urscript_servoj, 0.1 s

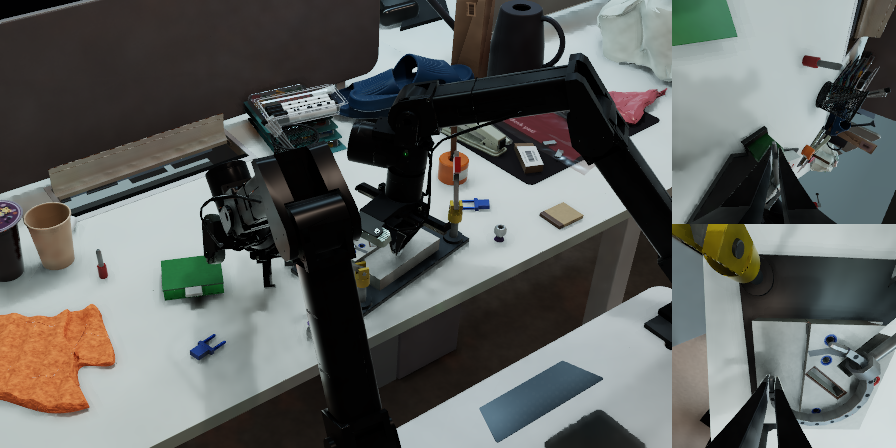R joints 40 129 113 -69 -4 -64, 345 -2 53, -2 10 -99, 97 24 0, 7. L joints -10 113 72 -8 27 -74, 474 143 54, 49 -54 -68, 62 -33 71, 7. Camera -506 682 918, 67 -44 -60, -56 -83 0
servoj([0.6956, 2.2554, 1.9648, -1.2085, -0.0714, -1.1216]) # right
rq_move(236) # right
servoj([-0.1674, 1.9657, 1.2612, -0.1453, 0.4705, -1.2895]) # left
rq_move(234) # left

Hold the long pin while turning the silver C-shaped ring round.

servoj([0.6868, 2.2630, 1.9776, -1.2257, -0.0771, -1.2446]) # right
rq_move(255) # right
servoj([-0.1675, 1.9657, 1.2613, -0.1453, 0.4715, -1.2895]) # left
rq_move(255) # left
